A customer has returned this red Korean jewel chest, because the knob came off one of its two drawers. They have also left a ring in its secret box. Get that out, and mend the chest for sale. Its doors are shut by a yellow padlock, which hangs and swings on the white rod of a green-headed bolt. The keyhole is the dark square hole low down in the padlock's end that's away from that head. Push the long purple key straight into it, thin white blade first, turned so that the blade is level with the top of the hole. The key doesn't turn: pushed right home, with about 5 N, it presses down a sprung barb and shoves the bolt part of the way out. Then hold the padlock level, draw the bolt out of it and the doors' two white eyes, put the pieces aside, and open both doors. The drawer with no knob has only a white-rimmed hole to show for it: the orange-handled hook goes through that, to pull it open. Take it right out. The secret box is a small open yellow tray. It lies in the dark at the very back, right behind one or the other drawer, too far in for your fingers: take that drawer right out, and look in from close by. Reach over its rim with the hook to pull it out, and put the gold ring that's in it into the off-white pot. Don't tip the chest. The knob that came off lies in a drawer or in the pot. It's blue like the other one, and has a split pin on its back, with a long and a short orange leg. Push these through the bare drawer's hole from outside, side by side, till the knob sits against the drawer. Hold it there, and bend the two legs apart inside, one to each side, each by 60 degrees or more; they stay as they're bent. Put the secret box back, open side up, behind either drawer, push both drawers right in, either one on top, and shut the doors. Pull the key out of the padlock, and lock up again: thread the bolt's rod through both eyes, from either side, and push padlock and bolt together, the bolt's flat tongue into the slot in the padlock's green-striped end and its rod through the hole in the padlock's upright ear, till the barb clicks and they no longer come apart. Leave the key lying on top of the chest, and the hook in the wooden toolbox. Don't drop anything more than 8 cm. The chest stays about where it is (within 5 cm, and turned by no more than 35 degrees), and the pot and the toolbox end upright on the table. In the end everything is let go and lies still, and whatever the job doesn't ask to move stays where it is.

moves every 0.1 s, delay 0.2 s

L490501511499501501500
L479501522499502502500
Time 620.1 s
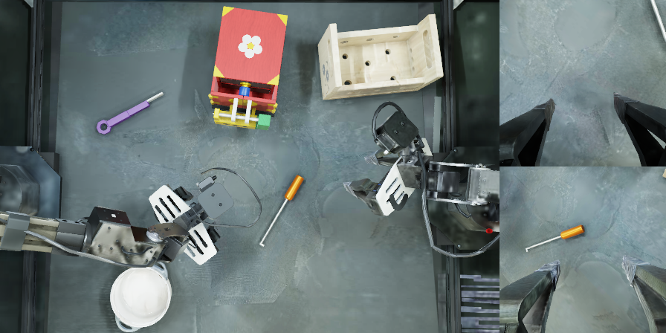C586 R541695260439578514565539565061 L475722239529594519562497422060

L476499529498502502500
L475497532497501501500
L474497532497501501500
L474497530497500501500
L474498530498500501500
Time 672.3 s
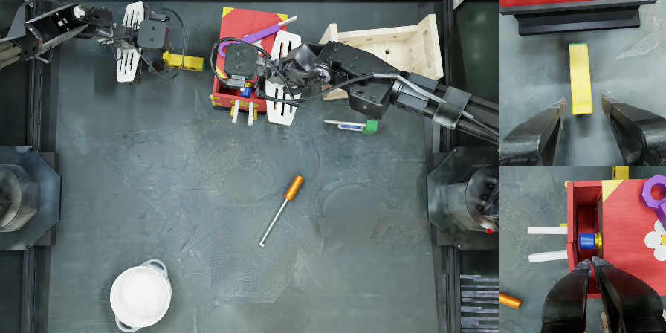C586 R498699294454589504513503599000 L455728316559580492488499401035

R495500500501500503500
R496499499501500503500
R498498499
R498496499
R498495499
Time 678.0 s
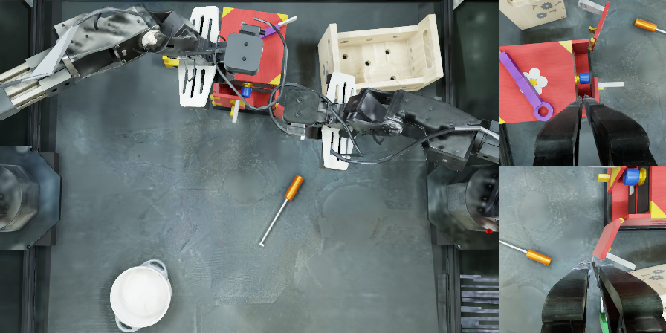C586 R518690276450587504511502599000 L487688297546589493487499401000

R503503504 L506522500
R502505504 L505523500
R501505504 L505520500
R501505504 L504515500
R501505504 L504513500
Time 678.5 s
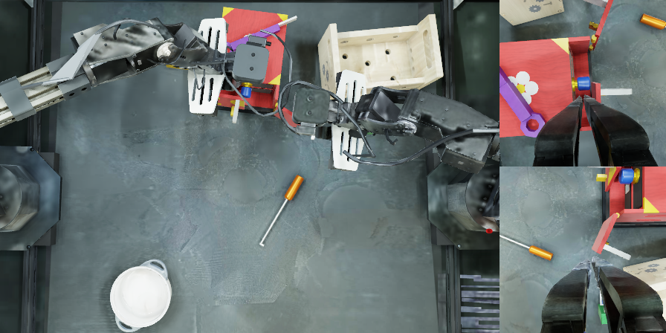C586 R520687275450586504511502599000 L489696296545589493488498401000

R500504502 L503512500
R500503501 L503513500
L502513500
L503513501
L503512501
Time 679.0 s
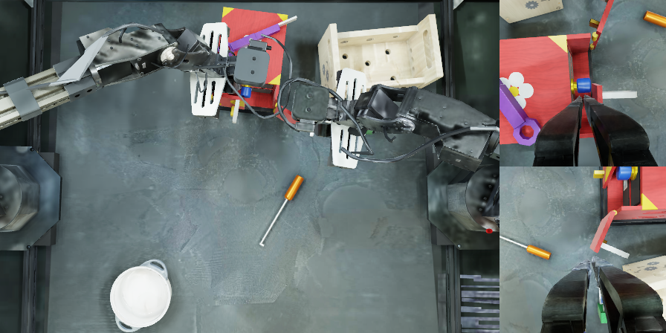C586 R521688276451587504513502599000 L490700296545589493488498401000

L503509501
L502507500
L502505500
L502504500
L502504500
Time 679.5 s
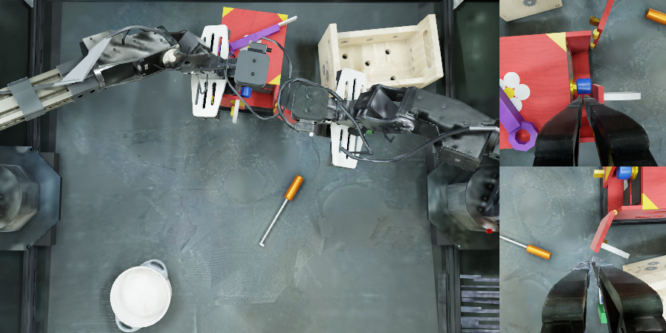C586 R521688276451587504513502599000 L490702296545589493488498401000

L502505500
L502503501
L501502500
hold
hold
hold
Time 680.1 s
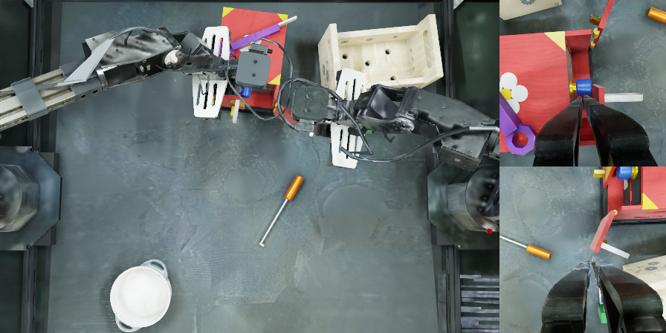C586 R521688276451587504513502599000 L490703296544589493488498401000

R499508494502493497500 L501499496
R499515488503486494500 L502499491
R498520483504481492500 L501501486
R497522478504479491500 L500500484
R497522478504479491500 L499499485
R497522478504479492500 L498499483
R497521479504479492500 L497499482
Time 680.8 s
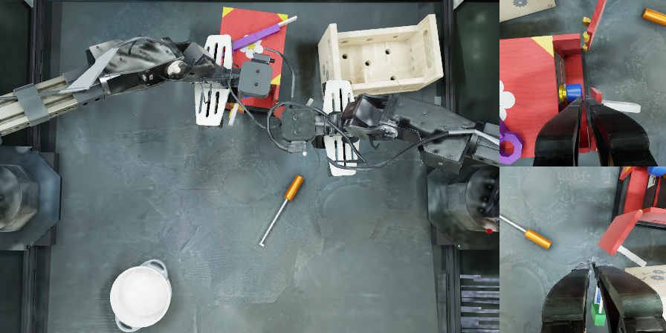C586 R521696271460592499493498600000 L491705292544589493488498401000

R497521479504479492500 L495500482
R497521478504479492524 L492500482
R497521479505479492524 L489499483
R497521479505478491537 L484498483
R497521479504478491523 L481498484
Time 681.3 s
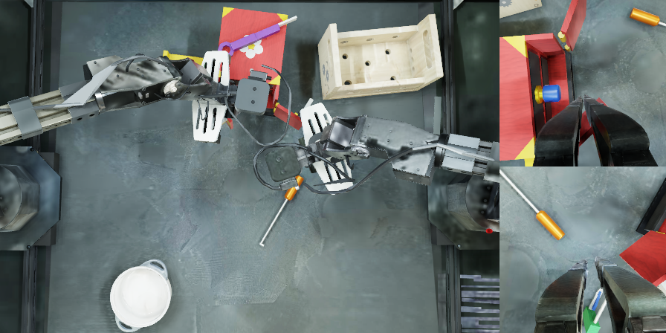C586 R521706263473596494463495593014 L489706286544589493487499401000

R498521479504478492512 L478498488
R498520479504479492500 L476498490
R498521479504479492500 L474498495
R498520479504479492500 L474498500
R498520479504478492500 L474498506
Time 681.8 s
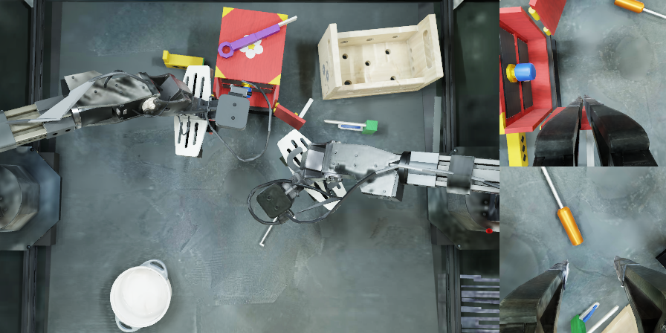C586 R522717255487599494437496577043 L481706280544589493487498401000

R498520479504478491500 L473499512
R498513486503485495500 L475499517
R500505491502492498500 L476501519
R500500496501497500500 L483500515
R500499497 L490500509
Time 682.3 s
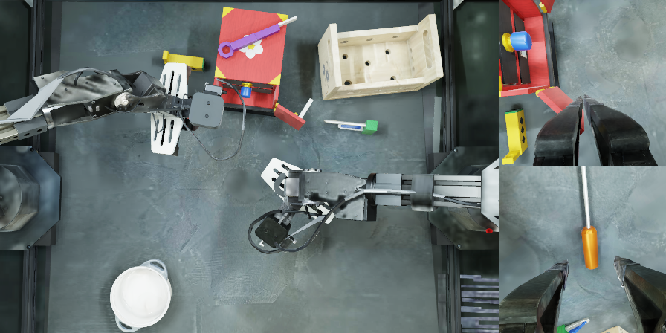C586 R522725248499600497419501559043 L472705282545589492485499401000

R500499497 L493488502
R500499497 L493479500
R500499497 L494474500
R500499498 L494476502
L492479504
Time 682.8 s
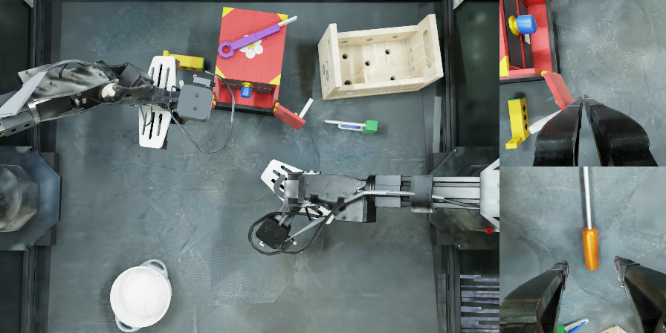C586 R522725248500600498418501558043 L468702283543590492486498401000

L491483505
L492485506
L493488506
L493489505
L494489505
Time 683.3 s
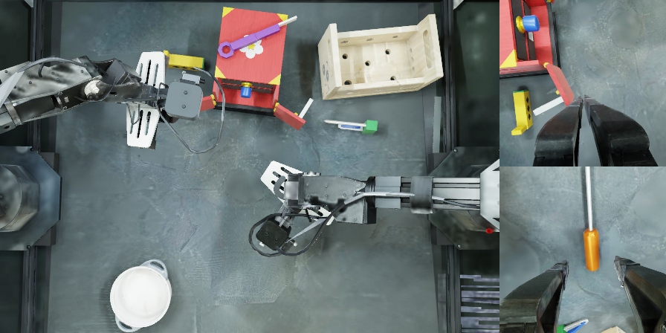C586 R522725247500600498418501557043 L465696283544590492486498401000

L494490505
L494491505
L496493505
L497495505
L499496504
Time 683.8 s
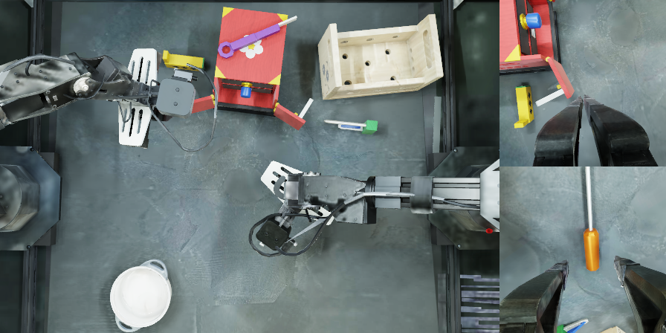C586 R522725247500600498418501557043 L463693283544589492486498401000

L499496504
L499497504
L499497504
L499497503
L500497503
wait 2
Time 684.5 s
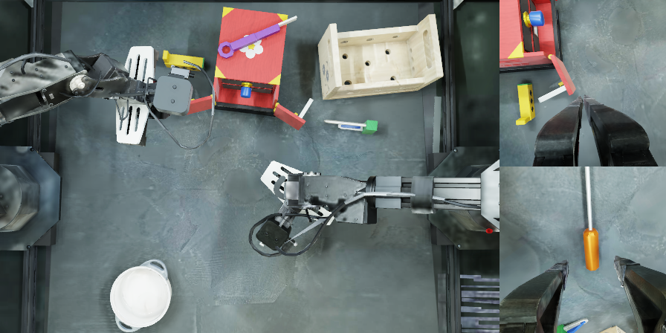C586 R522725247499600498418501557043 L462692284544589493487498401000

hold
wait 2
R499508500500498500500
R499513500500496500500
R499515500500496499500
R501517500500497498500
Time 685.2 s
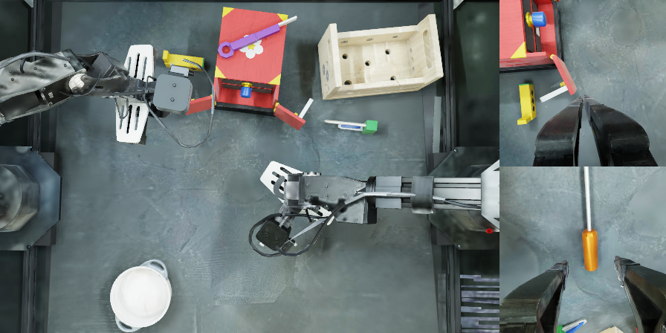C586 R522725247498600498417500556043 L462692284544589493487498401000

R502516500
R502515500
R502513500
R503513500500499499500
R503514500
